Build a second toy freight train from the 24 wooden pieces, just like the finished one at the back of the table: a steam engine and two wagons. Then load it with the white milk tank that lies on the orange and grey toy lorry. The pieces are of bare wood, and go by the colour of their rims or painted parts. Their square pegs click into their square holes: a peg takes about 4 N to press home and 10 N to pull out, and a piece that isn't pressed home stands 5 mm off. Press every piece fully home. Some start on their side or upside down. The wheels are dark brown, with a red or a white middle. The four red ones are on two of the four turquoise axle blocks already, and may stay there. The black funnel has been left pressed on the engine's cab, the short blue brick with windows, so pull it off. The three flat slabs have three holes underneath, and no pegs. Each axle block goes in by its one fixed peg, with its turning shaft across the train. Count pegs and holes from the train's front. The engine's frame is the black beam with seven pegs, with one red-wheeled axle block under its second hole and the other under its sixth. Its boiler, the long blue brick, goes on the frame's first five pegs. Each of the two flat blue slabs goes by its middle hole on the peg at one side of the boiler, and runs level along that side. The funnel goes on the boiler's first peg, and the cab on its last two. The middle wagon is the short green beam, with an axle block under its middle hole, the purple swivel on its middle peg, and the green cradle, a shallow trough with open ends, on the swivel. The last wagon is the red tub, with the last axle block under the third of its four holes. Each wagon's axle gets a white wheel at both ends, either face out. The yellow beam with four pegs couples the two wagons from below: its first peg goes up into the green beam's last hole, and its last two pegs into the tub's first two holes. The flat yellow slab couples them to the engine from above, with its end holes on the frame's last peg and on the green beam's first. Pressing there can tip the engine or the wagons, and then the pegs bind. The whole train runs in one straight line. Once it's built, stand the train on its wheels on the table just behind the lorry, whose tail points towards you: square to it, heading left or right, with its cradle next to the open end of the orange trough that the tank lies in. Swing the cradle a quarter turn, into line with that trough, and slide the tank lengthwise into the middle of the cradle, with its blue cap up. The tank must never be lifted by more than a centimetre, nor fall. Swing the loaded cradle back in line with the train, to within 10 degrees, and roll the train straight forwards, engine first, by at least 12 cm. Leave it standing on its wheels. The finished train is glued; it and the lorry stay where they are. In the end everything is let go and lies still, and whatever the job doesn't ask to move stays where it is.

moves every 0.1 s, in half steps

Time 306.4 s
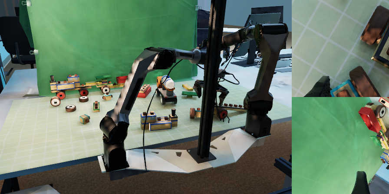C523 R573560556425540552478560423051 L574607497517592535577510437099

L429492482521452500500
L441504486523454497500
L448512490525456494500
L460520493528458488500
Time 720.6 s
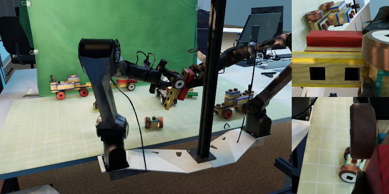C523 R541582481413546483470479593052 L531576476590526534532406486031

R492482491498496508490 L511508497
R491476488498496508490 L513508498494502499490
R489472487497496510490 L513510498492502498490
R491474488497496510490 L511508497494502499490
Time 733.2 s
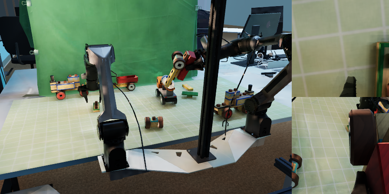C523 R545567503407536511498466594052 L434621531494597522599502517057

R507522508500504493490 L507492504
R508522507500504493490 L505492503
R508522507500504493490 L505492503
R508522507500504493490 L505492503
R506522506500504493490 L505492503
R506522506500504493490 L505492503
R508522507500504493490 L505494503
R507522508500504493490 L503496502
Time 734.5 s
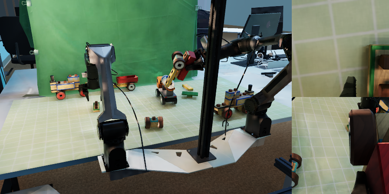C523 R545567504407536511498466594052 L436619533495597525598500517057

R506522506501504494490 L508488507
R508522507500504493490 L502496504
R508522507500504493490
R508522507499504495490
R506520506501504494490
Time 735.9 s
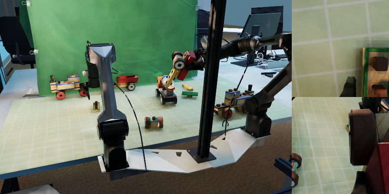C523 R545567504407536511498466594052 L437618533496597525598500518057

R506520506499504495490 L497540510
R508522507499504495490 L496530511
R508522507500504493490 L496526511
R506520506500504493490 L497524510
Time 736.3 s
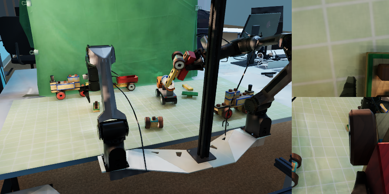C523 R545567504407536511498466594052 L436623534496597525598500518057

R506520506499504495490 L497526510
R506520506499504495490 L498524508
R508520507501504494490 L498520508
R506522506501504494490 L499522506
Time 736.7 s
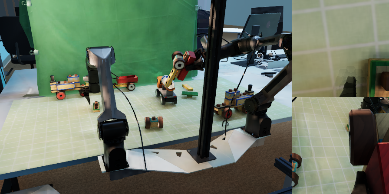C523 R545567504407536511498466594052 L436626535496597525598500518057

R506520506500504493490 L499522506
R508520507499504495490 L499520506
R507520508499504495490 L498516503
R508520507501504494490 L499510502
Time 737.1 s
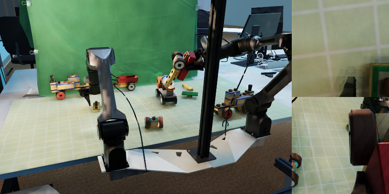C523 R545567504407536511498466594052 L436627536496597525598500518057

R506520506500504496490 L499508502
R506520506499504495490 L499506502
R506520506499504495490 L499506502
R506520506499504495490 L500506500
R506520506499504495490 L499506502
R506520506499504495490 L499506502
R506520506499504495490 L499506502
R506520506499504495490 L499506502
R506520506499504495490 L499506502
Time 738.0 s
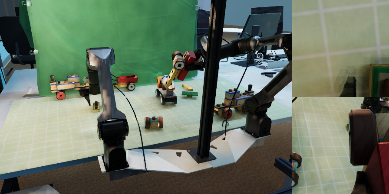C523 R545567504407536511498466594052 L436627536495597525598500518057

R506518506500504496490 L500506500
R506514506 L501506498
R502510504 L499504497
R503506502
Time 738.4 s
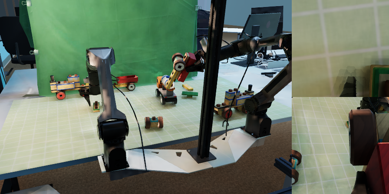C523 R546569504408537512499467594052 L436628536495597526598500518057

R503506502
R502504501
R502504501
R501504503
R502504501
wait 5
L500500500501500498462
L500500500501500498462
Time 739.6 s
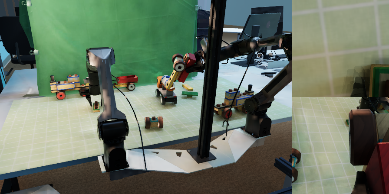C523 R546570504408538513499467594052 L436628536495597526598500518038

L502500501500498500475
L502500501500500500489
L502500501500500500489
L500500500500500500489
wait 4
R513486526504510500490 L502478501
R524474551508518502490 L503456499
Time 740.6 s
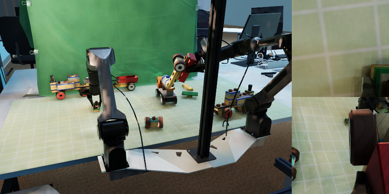C523 R547569506409538515501466594052 L436628536496597526598500518031

R522472550508518502490 L503454499
R527462553509520505490 L524450498
R534458557511522504490 L546454497498500499490
R538456562511524504490 L559458498
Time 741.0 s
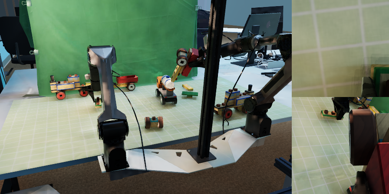C523 R552565516411536529514461591052 L440622536496596526598499518031

R534458552510520503490 L573466489
R531464541509516505490 L581472485497502498490
R530466536507516504490 L587476479
R521472524505510503490 L566482483
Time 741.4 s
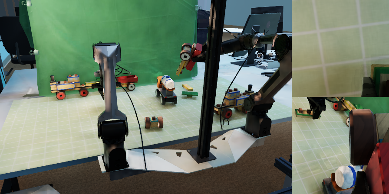C523 R558561523415534540524457587052 L453619535498597525599498517031

R509476512503504502490 L566482478496500500490
R502484504 L569482473496502500490
R498490499 L581480468
R499492497 L563482474
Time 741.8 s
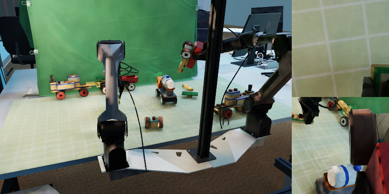C523 R559559525416533542525455586052 L464617532498597524599498516031

R498492499 L561482471496500500490
R498492499 L565482464
R498492499 L576482456495500501490
R498492499 L560484465
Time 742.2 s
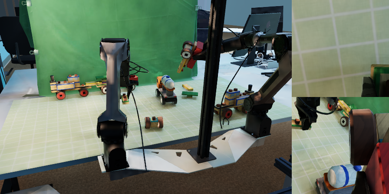C523 R559559524415533542525455586052 L476615527499597523599498515031

R498492499 L557484462496502502490
R498492499 L558484455
R498496499 L570482448496502502490
L554484460
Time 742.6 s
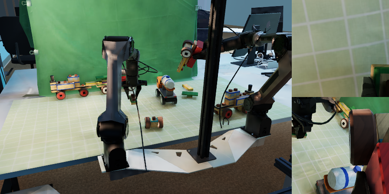C523 R559558524415532542525455586052 L486613522499597523599498514031

L551484456
L551486449
L561484439496502502490
L547486451
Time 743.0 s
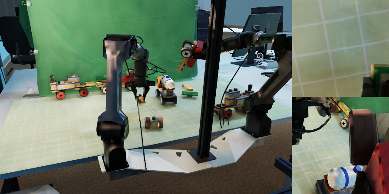C523 R559558524415532542525456586052 L496611515499597522599498513031

L542486448
L542486439
L550486430
L538488446
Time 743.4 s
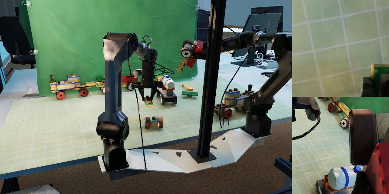C523 R559558524415532542525456586052 L504610506500598522599498512031

L533488443500500504490
L534488434501502503490
L538488423
L528490440
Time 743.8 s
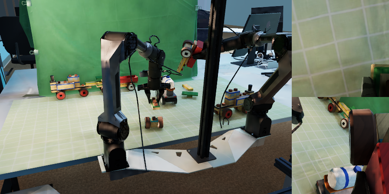C523 R559558524415532542525456586052 L511609496500597523599498510031

L523492437501500503490
L521492429
L525490417502502504490
L516492437
